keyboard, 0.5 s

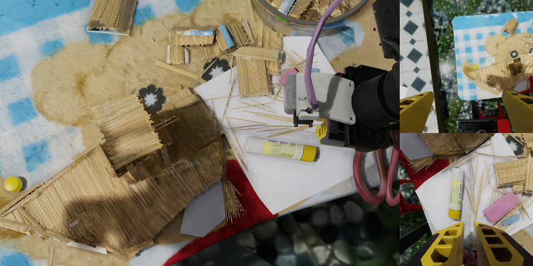R 161 691 164, -41 91 -2, 3 4 100, 13. L -291 451 28, -13 89 43, 96 0 28, 94. Camera 756, 0 98 21, 100 0 0

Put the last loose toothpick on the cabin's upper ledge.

R> d5 f11 s1 e3
